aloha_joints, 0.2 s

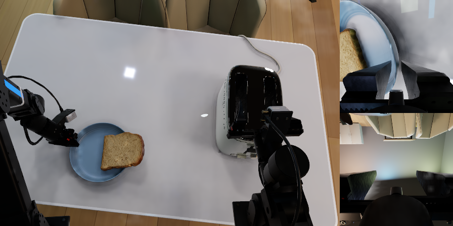R joints 4 6 4 -1 3 3, 250 -267 358, 99 -3 -12, 3 100 2, 82. L joints 14 147 69 -31 27 39, 285 260 25, -19 -47 -86, 32 80 -50, 18. Camera -4 0 940, 39 -8 -92, -8 -99 5
[0.240, 2.558, 1.204, -0.532, 0.463, 0.676, 0.21, 0.077, 0.110, 0.064, -0.017, 0.047, 0.058, 0.98]

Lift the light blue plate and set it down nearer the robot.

[0.235, 2.566, 1.210, -0.528, 0.464, 0.672, 0.00, 0.243, 0.272, 0.108, -0.005, 0.104, 0.235, 0.89]
